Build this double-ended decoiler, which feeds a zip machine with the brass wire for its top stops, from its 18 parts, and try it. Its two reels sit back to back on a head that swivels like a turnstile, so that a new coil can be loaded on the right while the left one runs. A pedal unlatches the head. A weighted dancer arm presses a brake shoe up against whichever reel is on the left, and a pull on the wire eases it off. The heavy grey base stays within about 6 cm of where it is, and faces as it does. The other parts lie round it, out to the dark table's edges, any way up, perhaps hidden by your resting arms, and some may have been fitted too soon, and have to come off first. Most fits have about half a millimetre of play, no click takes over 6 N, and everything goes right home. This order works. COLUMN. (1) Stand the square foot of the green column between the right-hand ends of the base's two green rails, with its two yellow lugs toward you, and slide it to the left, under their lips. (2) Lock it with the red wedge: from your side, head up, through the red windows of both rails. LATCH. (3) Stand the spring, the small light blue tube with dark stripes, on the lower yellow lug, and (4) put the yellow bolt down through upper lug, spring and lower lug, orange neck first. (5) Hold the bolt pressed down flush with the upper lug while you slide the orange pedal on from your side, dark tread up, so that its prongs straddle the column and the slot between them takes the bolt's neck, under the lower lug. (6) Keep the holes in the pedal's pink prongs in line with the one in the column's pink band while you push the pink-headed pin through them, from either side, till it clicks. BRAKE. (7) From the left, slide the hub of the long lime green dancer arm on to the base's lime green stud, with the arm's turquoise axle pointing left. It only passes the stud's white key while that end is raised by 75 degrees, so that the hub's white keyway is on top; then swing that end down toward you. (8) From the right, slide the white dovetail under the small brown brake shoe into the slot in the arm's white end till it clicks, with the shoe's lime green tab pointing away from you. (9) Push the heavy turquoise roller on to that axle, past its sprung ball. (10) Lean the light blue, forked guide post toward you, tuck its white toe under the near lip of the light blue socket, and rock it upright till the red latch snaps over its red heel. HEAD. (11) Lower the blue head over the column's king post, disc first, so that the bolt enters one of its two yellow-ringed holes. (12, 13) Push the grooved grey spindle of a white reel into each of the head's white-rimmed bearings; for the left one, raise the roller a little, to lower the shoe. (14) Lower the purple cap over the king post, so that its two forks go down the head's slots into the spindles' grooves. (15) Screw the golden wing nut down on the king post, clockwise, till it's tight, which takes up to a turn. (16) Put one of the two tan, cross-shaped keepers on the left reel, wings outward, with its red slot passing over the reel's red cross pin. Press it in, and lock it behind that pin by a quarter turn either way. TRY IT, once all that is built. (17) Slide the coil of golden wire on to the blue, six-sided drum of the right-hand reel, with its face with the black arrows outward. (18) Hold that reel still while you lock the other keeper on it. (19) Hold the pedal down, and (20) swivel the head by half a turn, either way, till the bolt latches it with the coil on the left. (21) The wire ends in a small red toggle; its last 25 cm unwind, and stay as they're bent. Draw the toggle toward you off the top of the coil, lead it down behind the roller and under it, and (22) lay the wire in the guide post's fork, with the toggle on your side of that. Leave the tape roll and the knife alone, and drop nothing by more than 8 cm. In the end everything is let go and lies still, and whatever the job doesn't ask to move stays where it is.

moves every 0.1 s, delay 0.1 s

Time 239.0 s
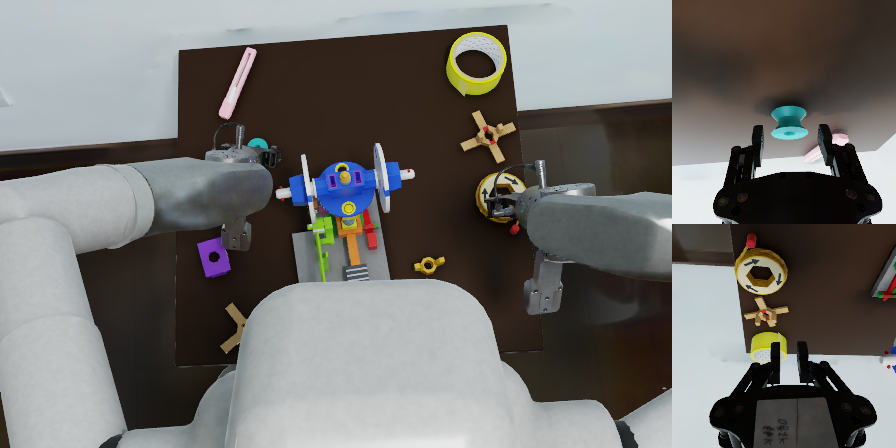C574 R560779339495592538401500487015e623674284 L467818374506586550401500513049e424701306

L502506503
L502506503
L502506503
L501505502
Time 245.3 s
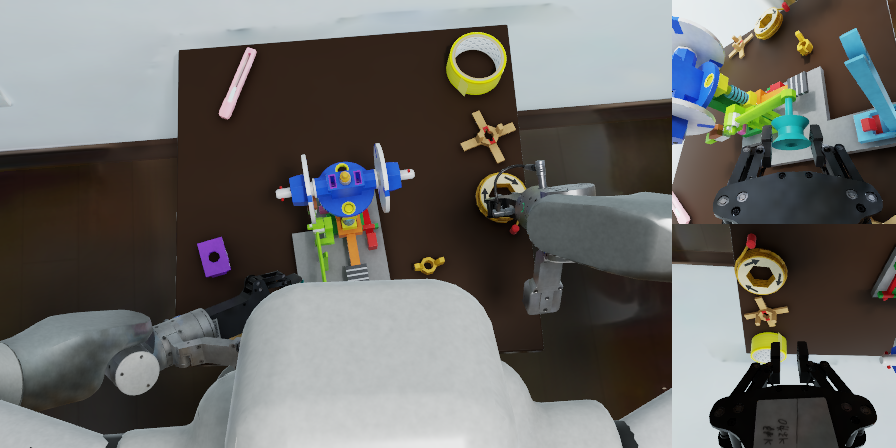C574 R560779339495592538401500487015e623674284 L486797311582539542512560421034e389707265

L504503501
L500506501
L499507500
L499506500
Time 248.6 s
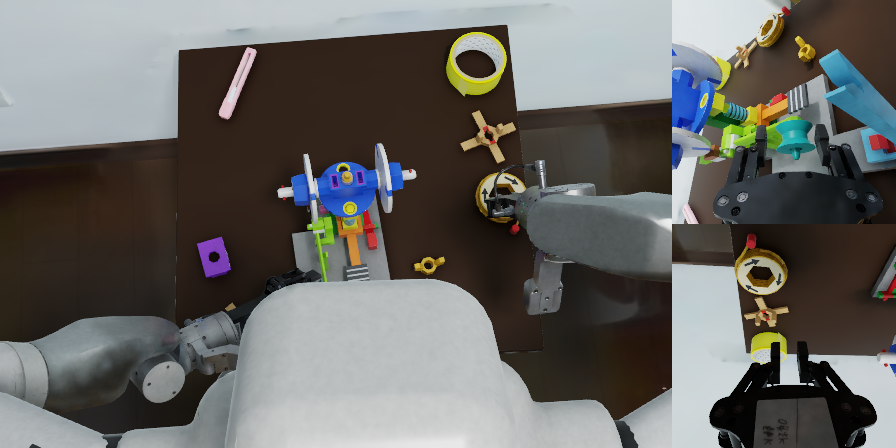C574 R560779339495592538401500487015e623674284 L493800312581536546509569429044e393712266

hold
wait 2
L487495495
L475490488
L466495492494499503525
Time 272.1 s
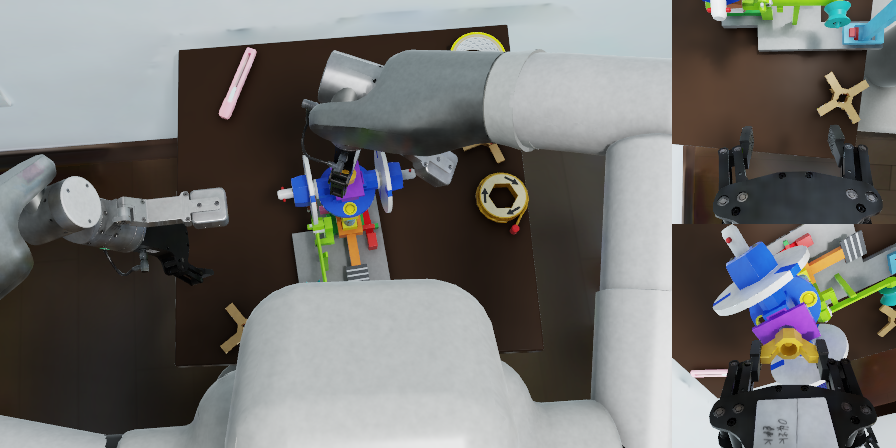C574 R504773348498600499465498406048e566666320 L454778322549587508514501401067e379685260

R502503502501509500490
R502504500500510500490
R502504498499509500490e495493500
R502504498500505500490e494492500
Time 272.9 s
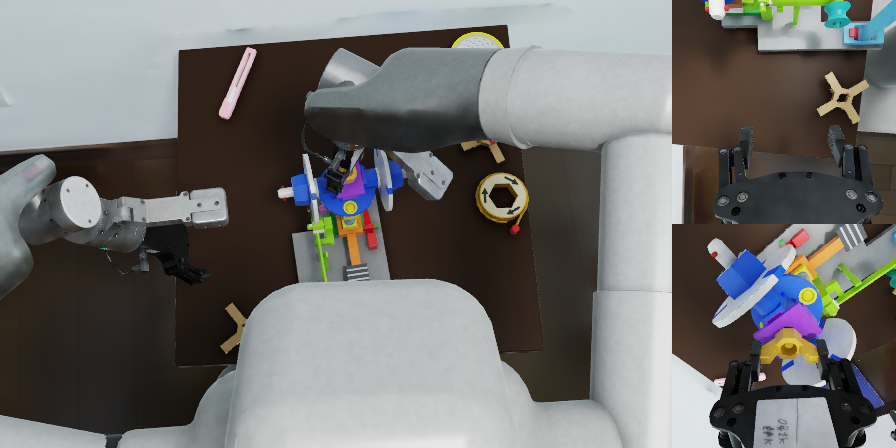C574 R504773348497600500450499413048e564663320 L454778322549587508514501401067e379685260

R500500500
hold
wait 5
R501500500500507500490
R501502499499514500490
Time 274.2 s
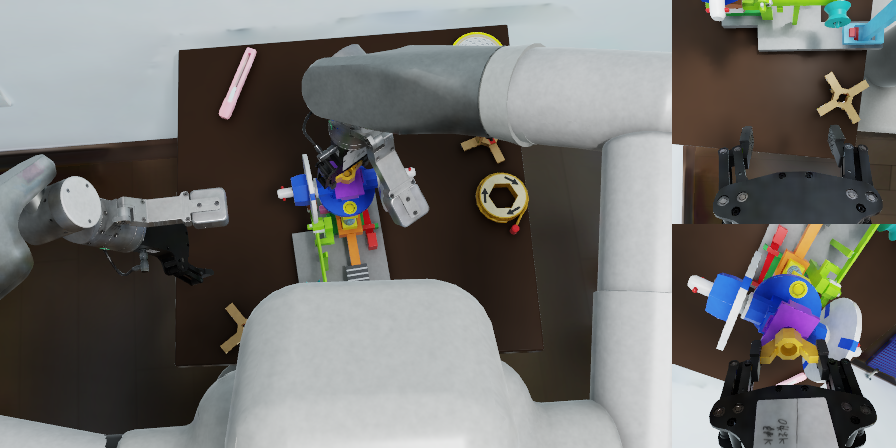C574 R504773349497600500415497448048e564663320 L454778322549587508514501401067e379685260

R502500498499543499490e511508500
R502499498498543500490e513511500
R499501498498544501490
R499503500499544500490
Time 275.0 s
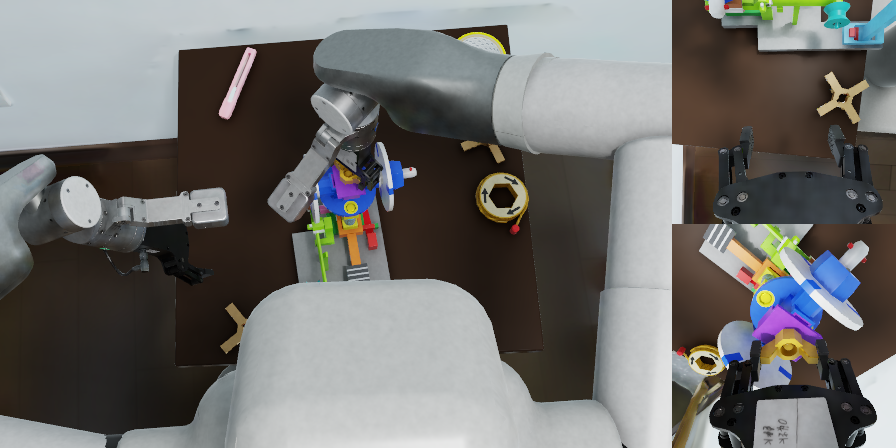C574 R505774348499600500430499572048e569669320 L454778322549587508514501401067e379685260

R499503498499544501490
R500502498499544500490
R500502499498543500490
R499502499498544501490
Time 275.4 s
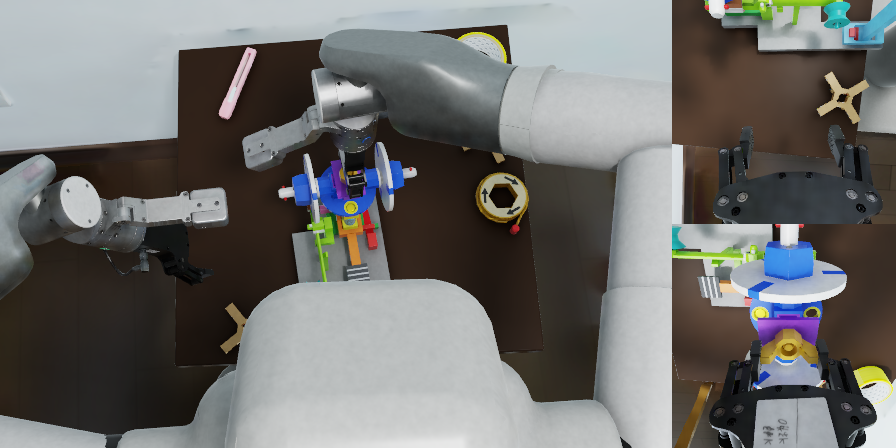C574 R505774348499600500490500600048e572676319 L454778322549587508514501401067e379685260

R498504500499545501490
R501503500499548499490
R503503500499537498490e497497501
R505501500499527497490
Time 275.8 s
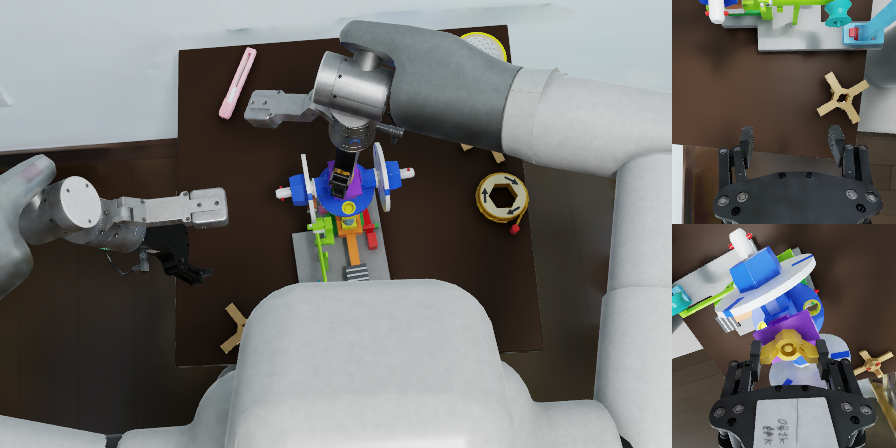C574 R504774348496600499534502594048e573679319 L454778322549587508514501401067e379685260

R506498500499517497490
R504498500500507498490
R500500500500500500490
R500500500500500500490
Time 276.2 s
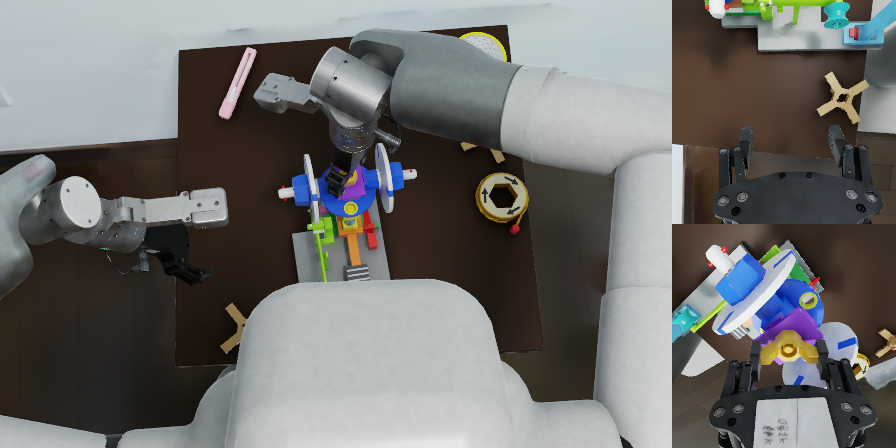C574 R505774348498600499551502586048e572679319 L454778322549587508514501401067e379685260

hold
hold
hold
hold
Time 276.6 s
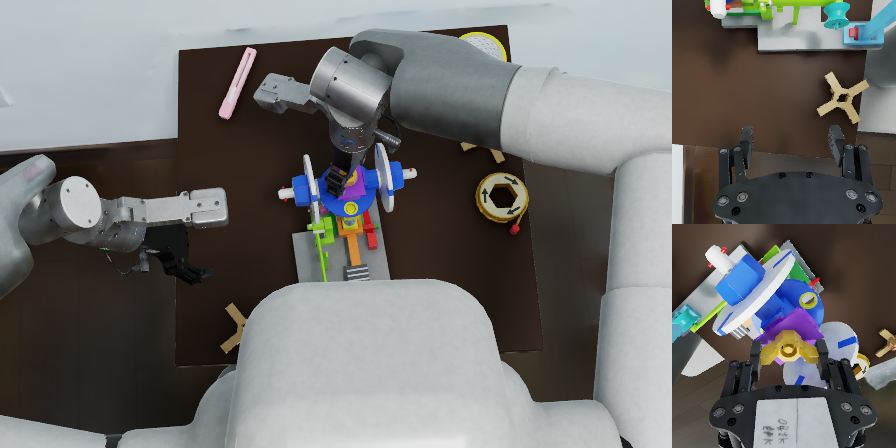C574 R505774348498600499552502586048e572679319 L454778322549587508514501401067e379685260

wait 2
R500500500500500500523
R500500500500500500523
R500500500500500500518
R500500500500500500505
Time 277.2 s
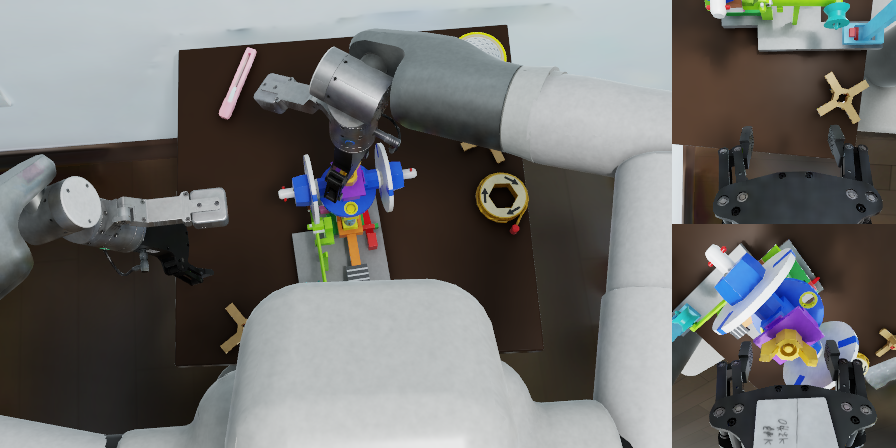C574 R505774348498600499552502586067e572679319 L454778322549587508514501401067e379685260

hold
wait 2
R500500500500479500500
R500500500501459501500
R502499499501445500500e473444504
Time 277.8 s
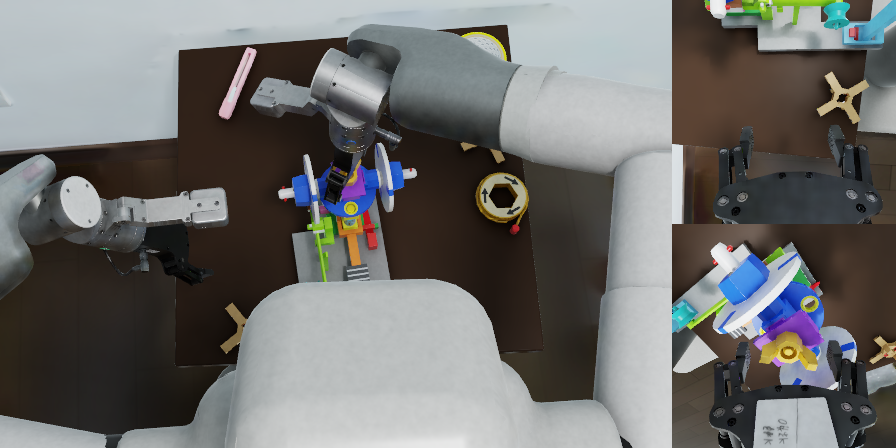C574 R504775348496600499541502591069e571677319 L454778322549587508514501401067e379685260

R507498498501436498500e470444502
R515498498502431494500e475454499
R519498498502435493500e483470498
R513499499502445496500
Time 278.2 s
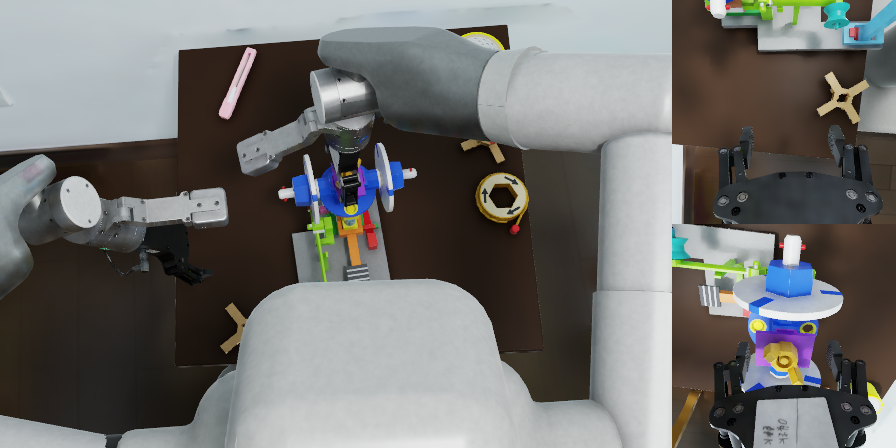C574 R503774347497600499454500589069e563662320 L454778322549587508514501401067e379685260

R505499501502452499500
R504499500501474499500
R503499501500494499500e504504501
R502500501e506506501
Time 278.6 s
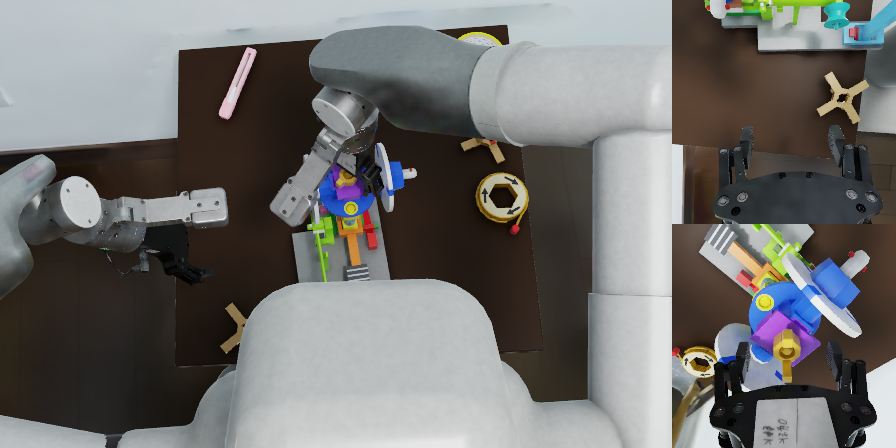C574 R504774348498600499421499562069e561658319 L454778322549587508514501401067e379685260

hold
hold
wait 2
R501503501500496499500
R502506501501492500500
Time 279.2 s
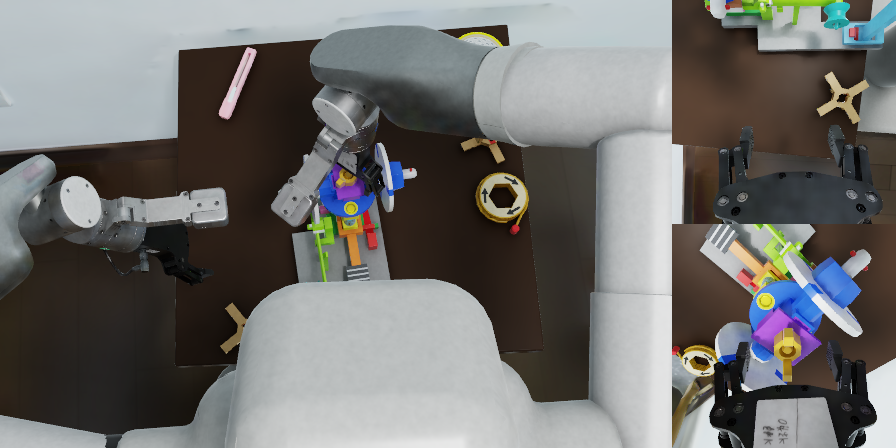C574 R505774348498600499421499561069e562660319 L454778322549587508514501401067e379685260

R501508499501491500500e508514502
R501507498500493500500e511517502
R497504496499498501460
R499501499499500501460
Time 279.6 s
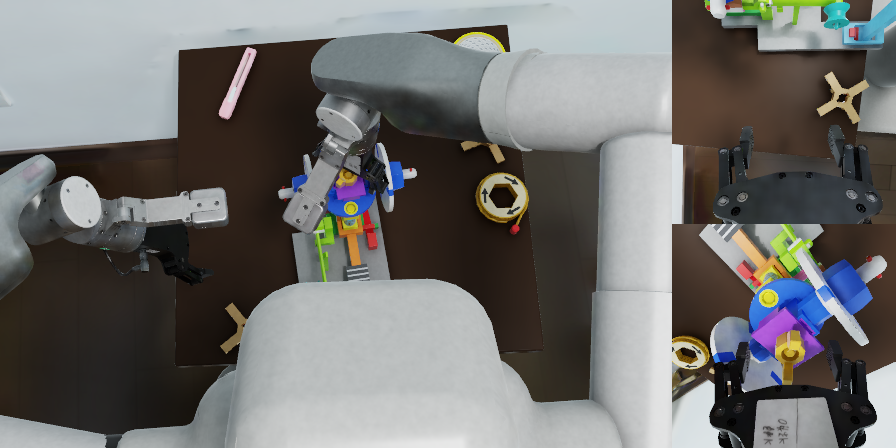C574 R505777348498600500415499552064e564664320 L454778322549587508514501401067e379685260

R499500500500500500460
R500500500500500500471
R499500499500500500483
R499500499500500500486
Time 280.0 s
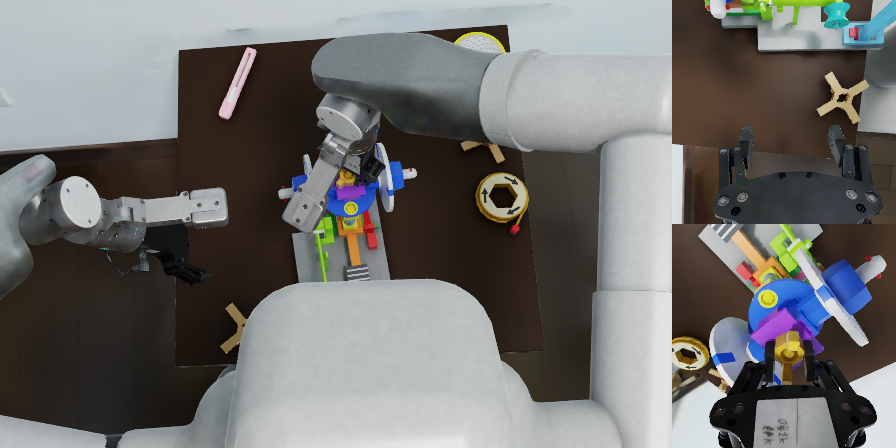C574 R505777348498600500415499552025e564664320 L454778322549587508514501401067e379685260

R499500499500500500486
R500500499500500500486
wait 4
R500500500500507500490
R500502500500514500490
R500503500499515500490
R500503500499514500490e507512500
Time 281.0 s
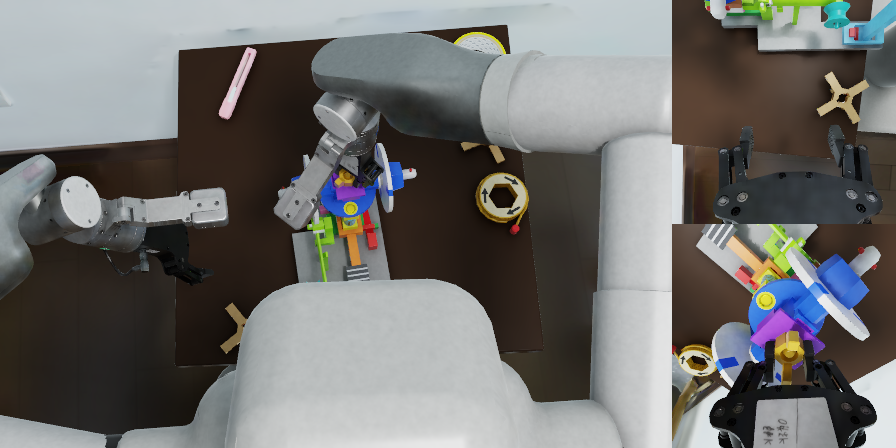C574 R505777348498600500424499565025e565665320 L454778322549587508514501401067e379685260

R500503500500514500490e508512500
R500503499500515501490
R500502499499514501490
R500501499499514500490
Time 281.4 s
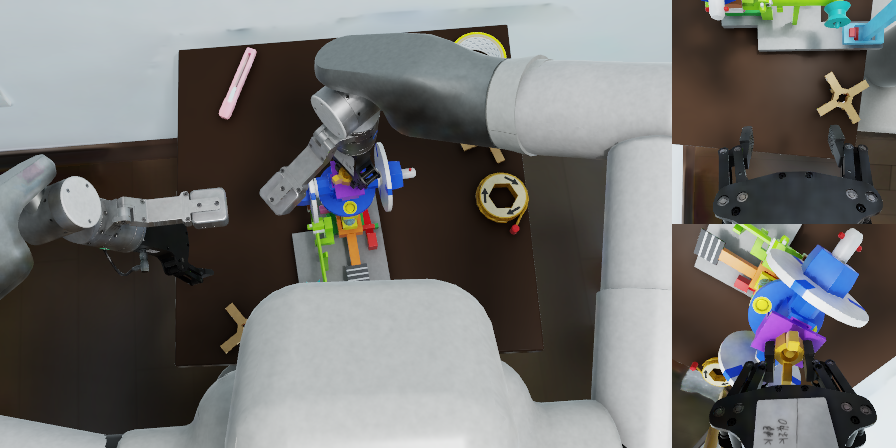C574 R505777348498600500438499578025e567668320 L454778322549587508514501401067e379685260

R500500499500514500490
R500501500500514500490
R500501500499514500490
R499503500499514501490
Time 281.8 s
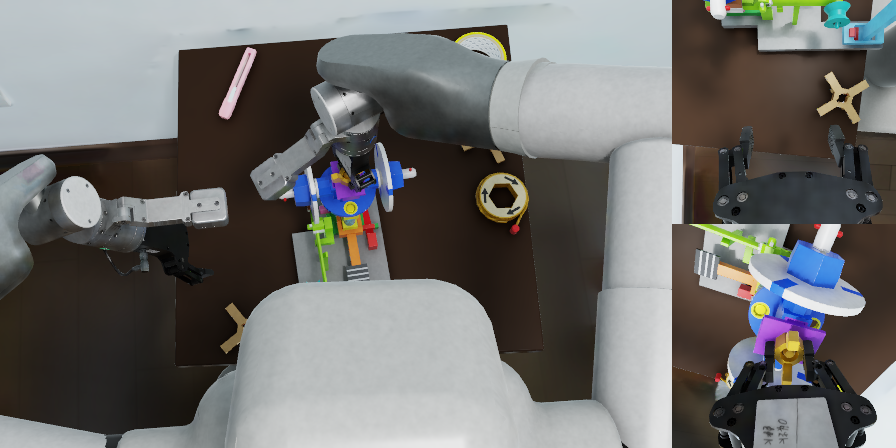C574 R505777348499600500455499589025e568670320 L454778322549587508514501401067e379685260

R500503500500514501490
R500503500500514500490
R500502500500514500490
R500501500500514500490
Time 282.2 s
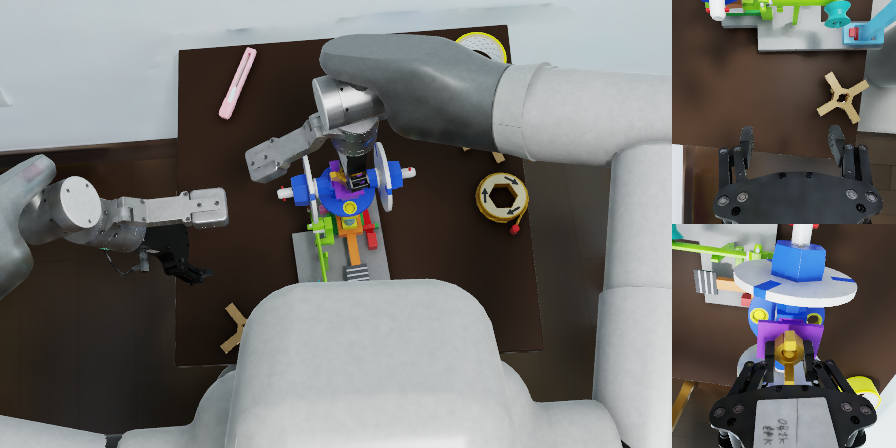C574 R505777348498600500477499597024e570673320 L454778322549587508514501401067e379685260

R500500500500500500490
R500500500500500500490
R501500500500503500490
hold
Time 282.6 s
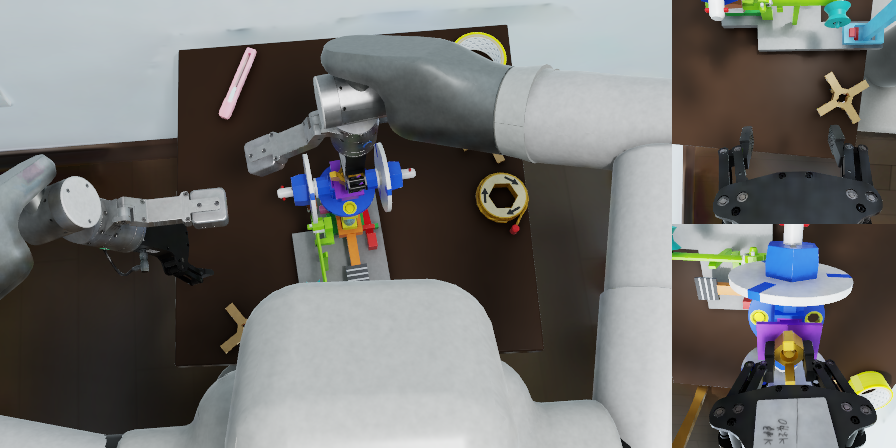C574 R505777348498600500481499598024e570674320 L454778322549587508514501401067e379685260

hold
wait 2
L485500498
L470500496
L469502497
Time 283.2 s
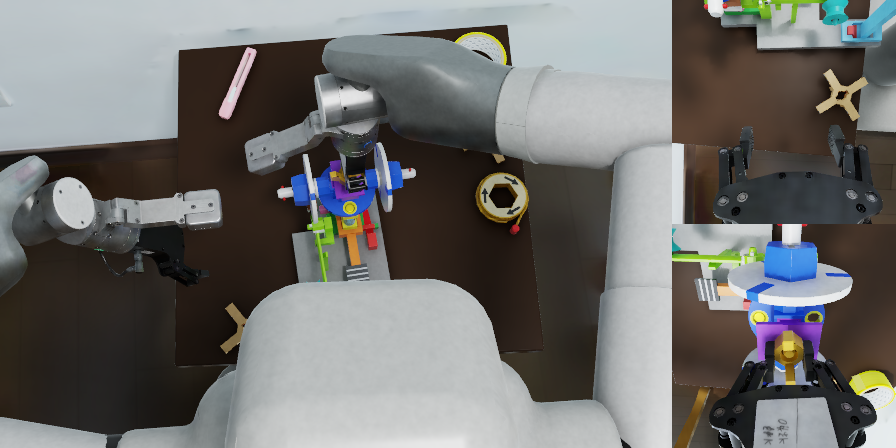C574 R505777348498600500482499598024e571675320 L451778322550586508514501401067e379684258

L470502496
L467502495
L469502496
R500500501500500500514 L485502498
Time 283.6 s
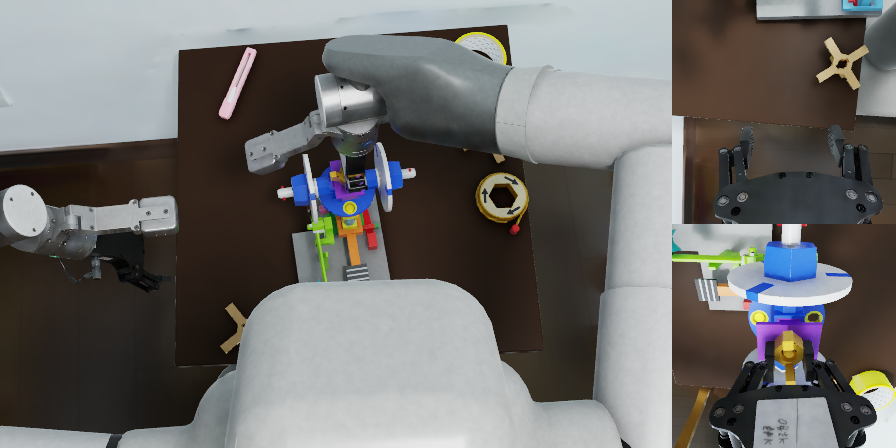C574 R505777348498600500482499598024e571675320 L438778320549587508514501401067e377680253

R500500501500500500513 L496501499
R500500500500500499510
hold
hold
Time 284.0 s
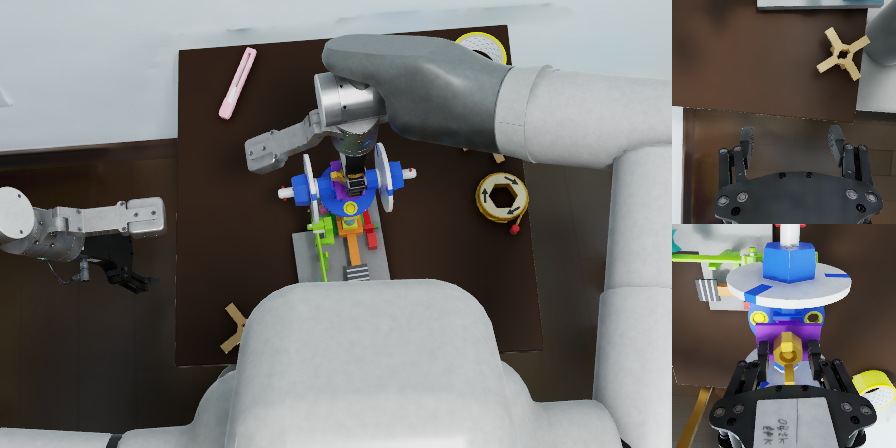C574 R505777348498600500483500598036e570675320 L436778320549587508515501401067e377679252

hold
hold
R500485501
R500471501
R495463498501498501500
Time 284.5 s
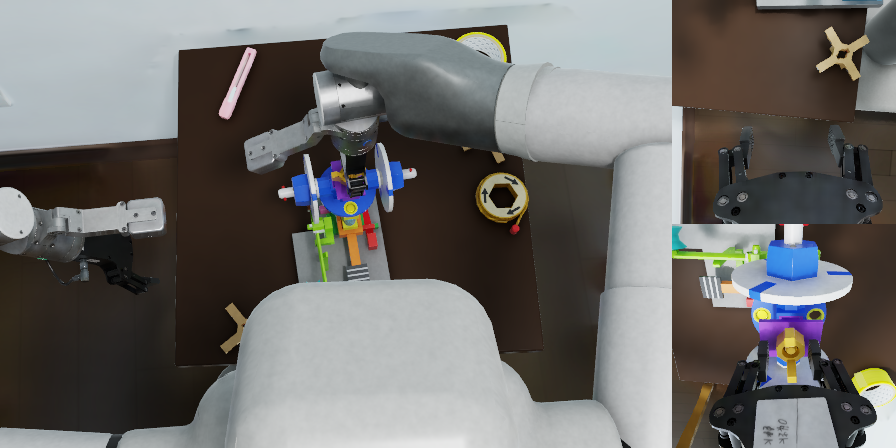C574 R505774347499600499482501598036e571672320 L436779319549587508515501401067e377679252

R491464492501496502500
R489465489500495502500e499470497
R493478494e496477498
R490486491501496500494
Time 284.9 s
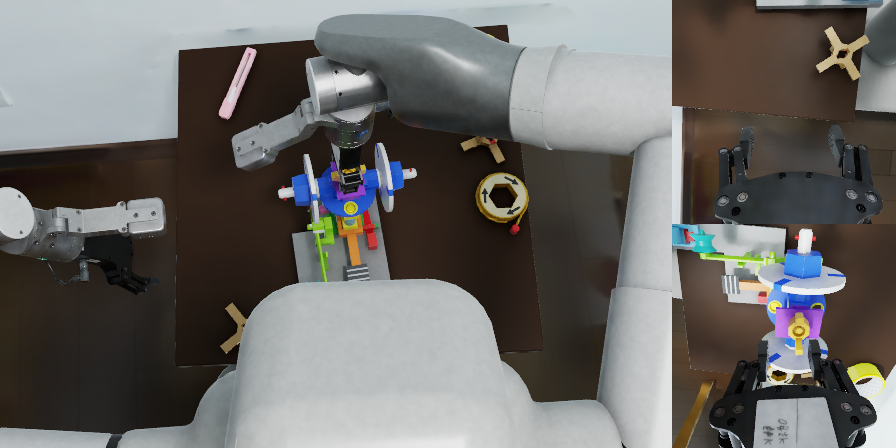C574 R502761344497600499478501598036e572663319 L436779319549587508515501401068e377679252

R483489478499495501494
R477485473499494502500
R485490485500496501500
R485500484500496501500
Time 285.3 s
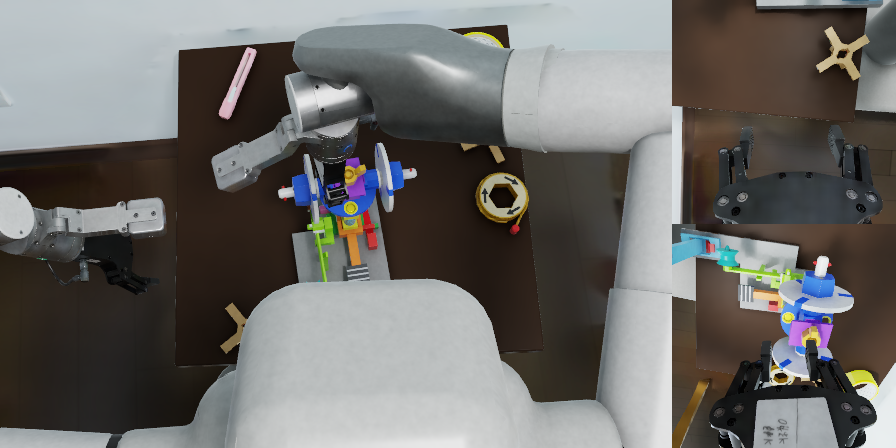C574 R497756337496600498472501596031e569660319 L436779319549587508515501401068e377679252

R481507477499495501500
R476510469498494502500e484502502
R485506480499496502500e488497501
R490511485500495500500
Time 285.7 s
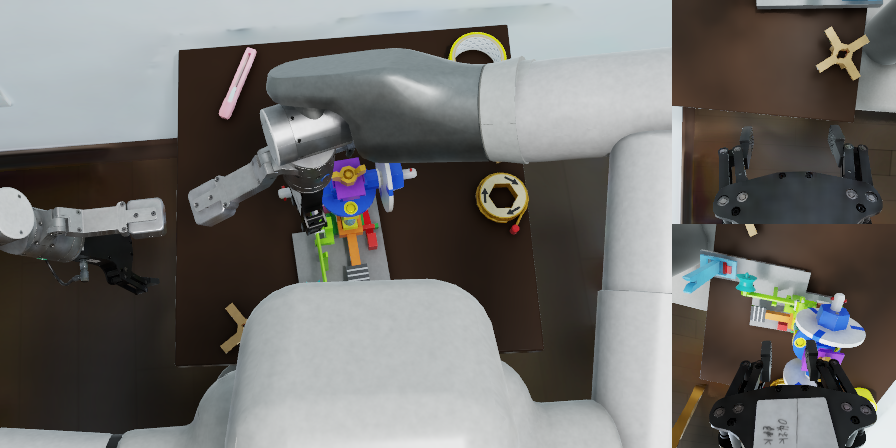C574 R489758328494600496466502594030e565661319 L436779319549587508515501401068e377679252

R486519483500495501500
R482525476498494502500
R490517483498496501500
R492519487499496501500
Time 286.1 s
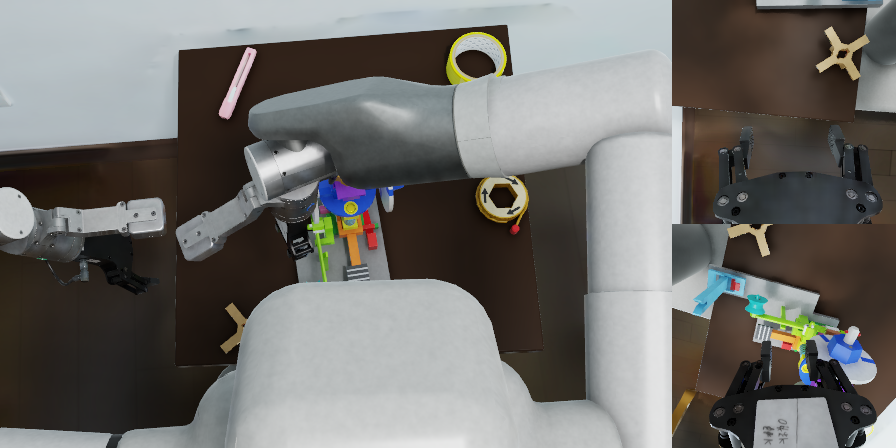C574 R484766320493600495459502591030e560666320 L436779319549587508515501401068e377679252

R489526487500495501500
R488532481498495501500
R492521488499497501500
R495522491499497501500
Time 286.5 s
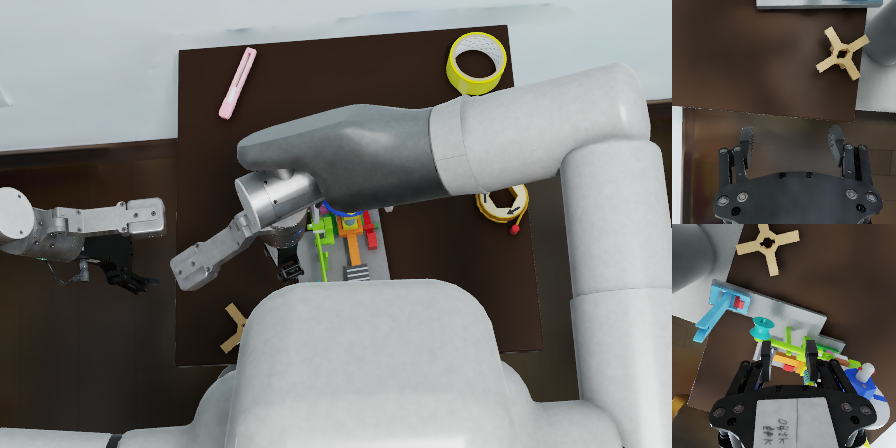C574 R480774316491599494454501589030e556672320 L436779319549587508515501401068e377679252

R493529491499495502500
R493536487499494501500
R495523491499497500500
R496523492499497501500e497523497
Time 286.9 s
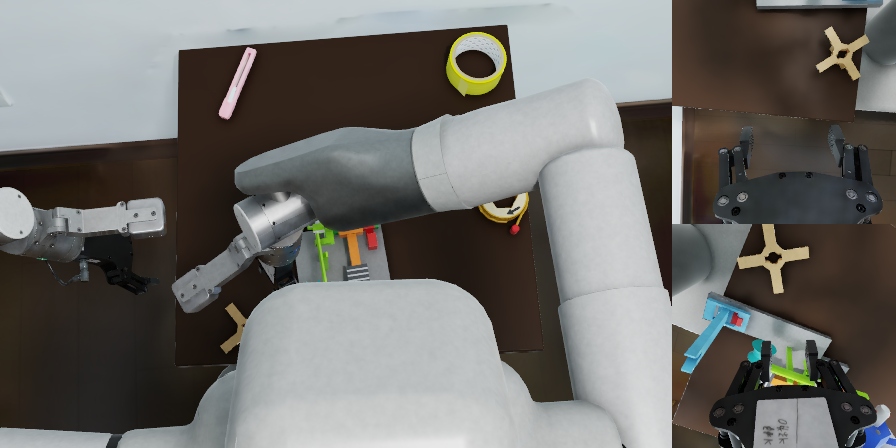C574 R478785312490599493449501586030e552679320 L436779319549587508515501401068e377679252

R495530494499495502500e498529496
R495534488497495502500
R497524492499497501500
R498520495500498500500
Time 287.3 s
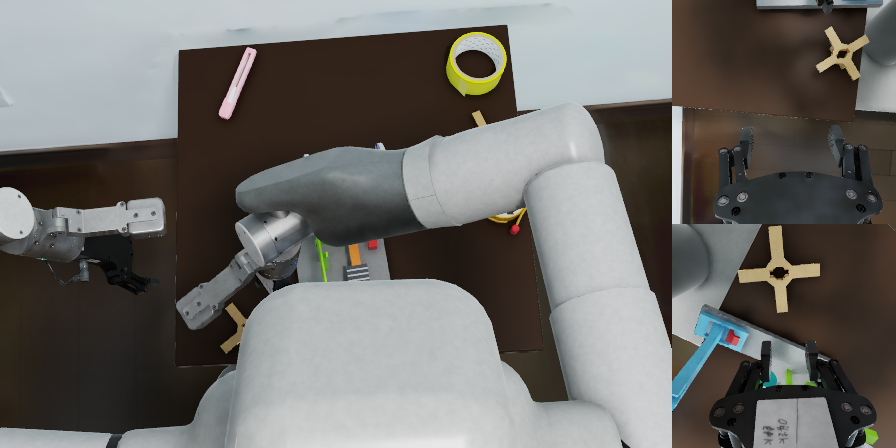C574 R476796310488599491443501582030e551688318 L436779319549587508515501401068e377679252

R498519497500497501500
R499518497e502521494
R499514497499498500500e504521494
R498512495
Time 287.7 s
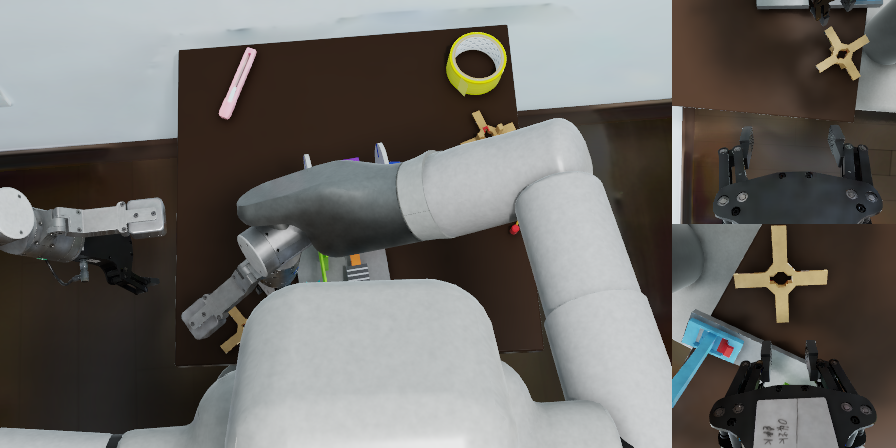C574 R476804309488599490440500580030e550694316 L436779319549587508515501401068e377679252

R497509497499499501500
R498508498
R499508498
R499508498500499501500e504514495
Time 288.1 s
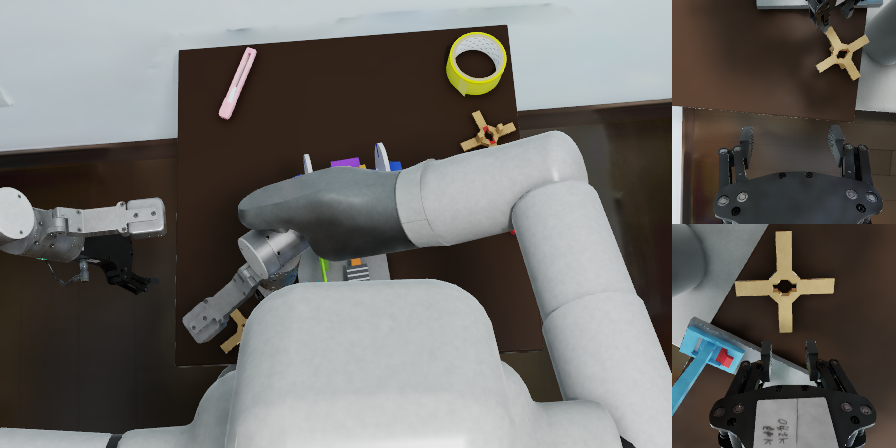C574 R475807309487599490439501579030e550698315 L436779319549587508515501401068e377679252

R499507498e505515494
R499505496
R498502499
R499500499
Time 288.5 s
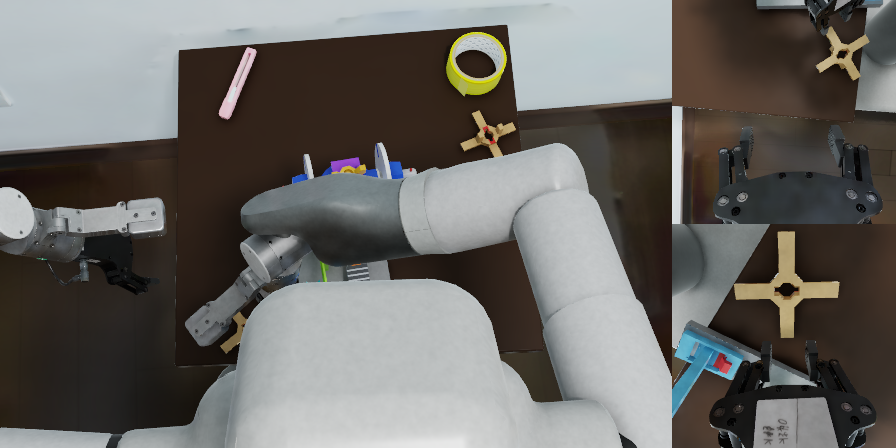C574 R475810308487599490438500579030e551701314 L436779319549587508515501401068e377679252

hold
R498499499
hold
hold
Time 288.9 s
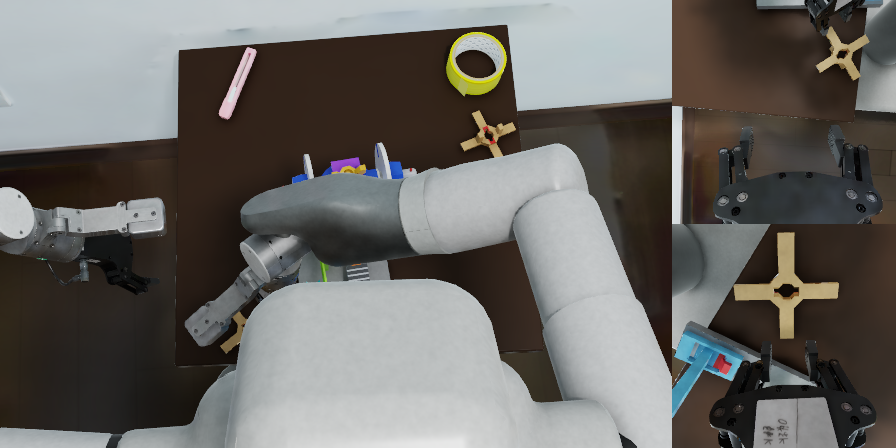C574 R475809308487599489438500579030e550702314 L436779319549587508515501401068e377679252

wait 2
R499509498
R498516497
R499516496499499500500
R499513498
R500512499e500515492
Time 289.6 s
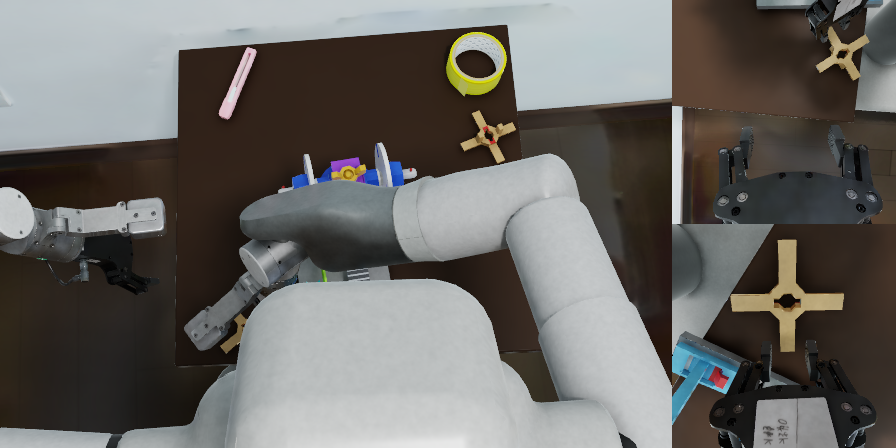C574 R474814307486598489438500578030e549705312 L436779319549587508515501401068e377679252

R500510498e502516492
R499508496
R499507499
R499507500
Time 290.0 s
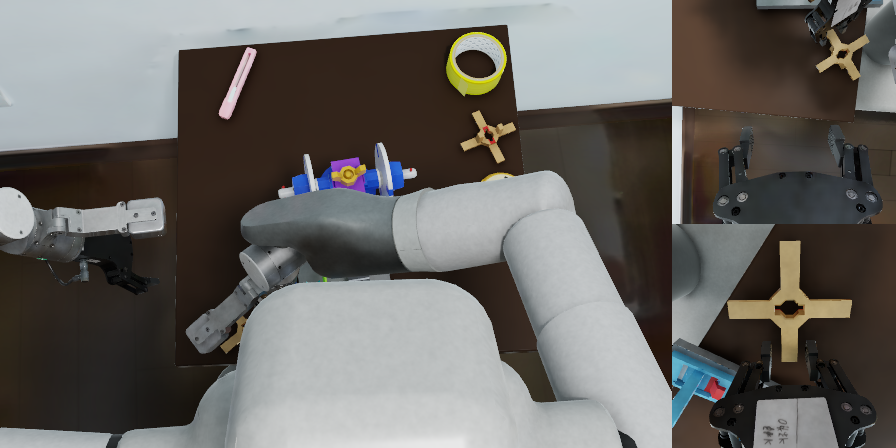C574 R474818307487598489438501578030e549709310 L436779319549587508515501401068e377679252

R499507499
R500506499e502511494
R500504499500500500470e503509495
R500502498499501500470
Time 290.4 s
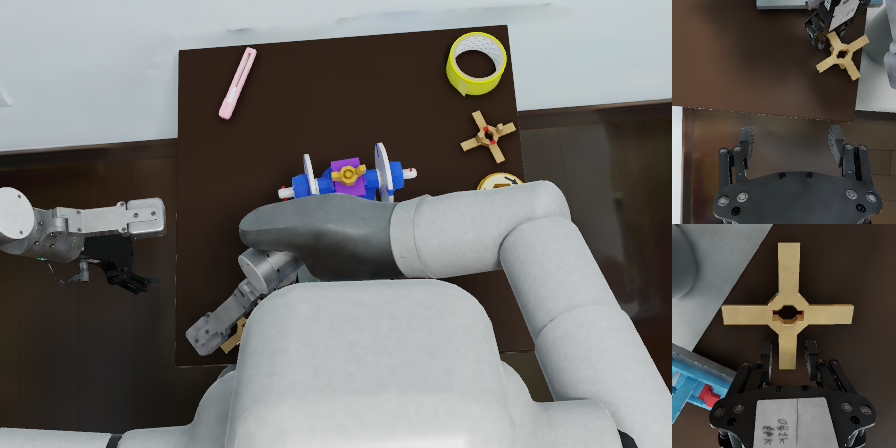C574 R473820307487598489437500578025e548711308 L436779319549587508515501401068e377679252

R501500501500500500482
R501500501500500500487
R501500501500500500487
R501500501501500500487
hold
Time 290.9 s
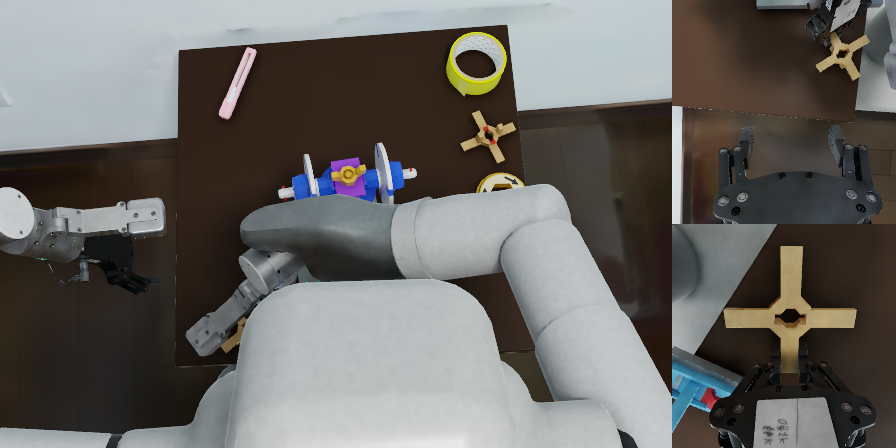C574 R473820306486598489437500578014e549712308 L436779319549587508515501401068e377679252

hold
hold
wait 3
R502489502500503504490
R503477503500507508490
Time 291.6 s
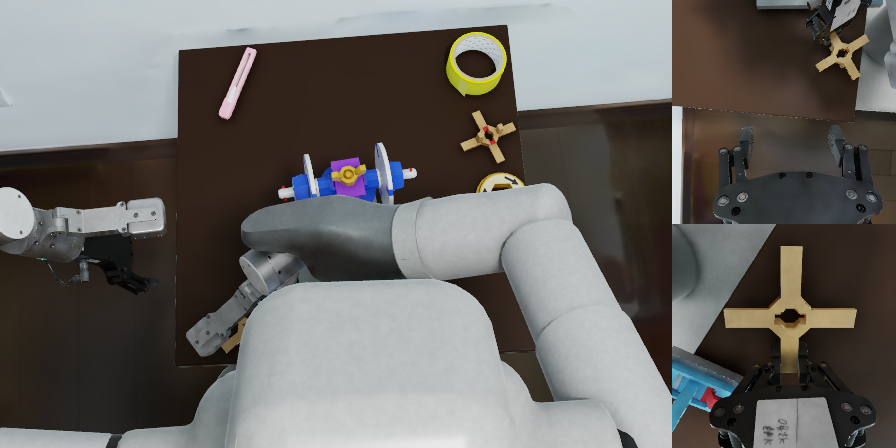C574 R473820306485598489438499578014e551712308 L436779319549587508515501401068e377679251

R505475505500510512490 L507500498507501496488
R506477504499511514490 L514499497514502492488
R508480502498512514490 L515500491515502491492
R507480501498512515490 L515500491515501492500
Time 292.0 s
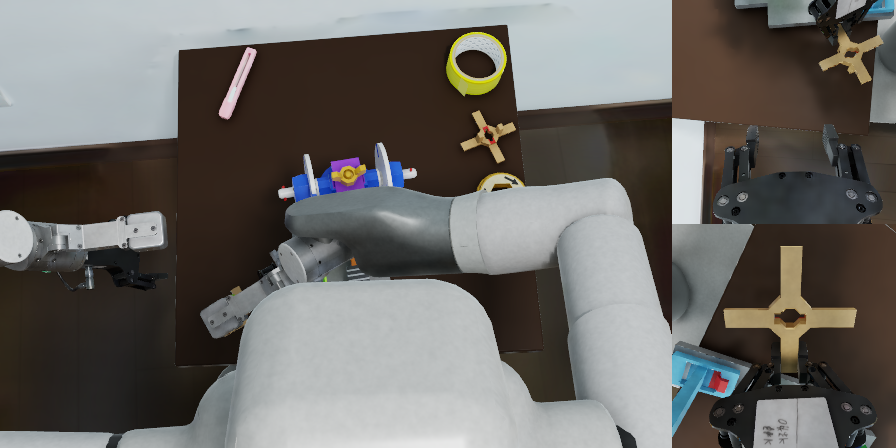C574 R476810309468594493451490586014e567712308 L440778320555581520513515402057e377678248

R507480500497511515490 L515501491514501492500
R507480500496511515490 L516501491514501492500
R506480501496511516490 L516501491515501492500
R507481501495511515490 L517501491515501492500
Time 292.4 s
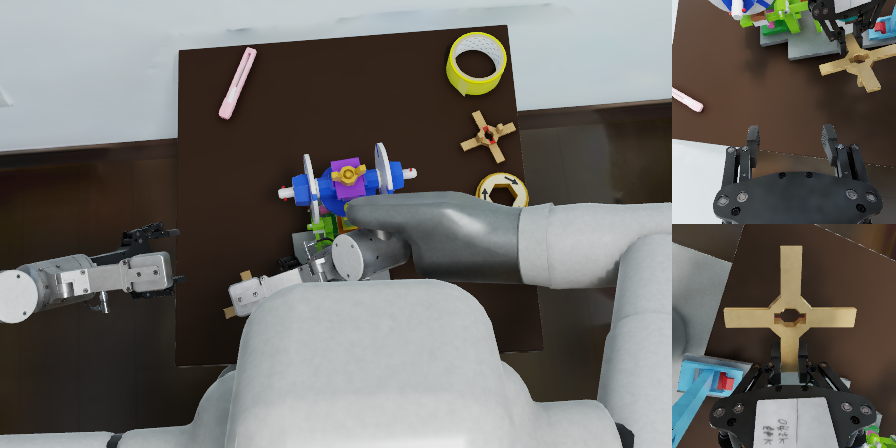C574 R478801311444583497470484594014e586713301 L447777318565565539515540409056e377677245

R508481502495510515490 L516501491514500492500
R508480503495510516490 L516501492514500493500
R509481503494510515490 L516502492515500493500
R508482503494509515490 L517502492516500492500
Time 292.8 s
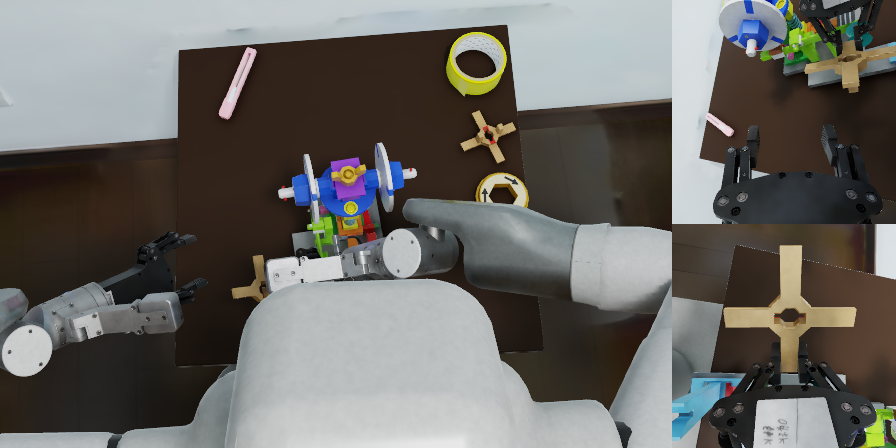C574 R480793312429570499485486598014e598714294 L453776317570549551519557420056e377680246

R508481503494508516490 L517503492515500493500
R509482503493508515490 L517502492514500493500
R510483504492508515490 L516501493515499493500
R510483505492507516490 L516503493516499493500
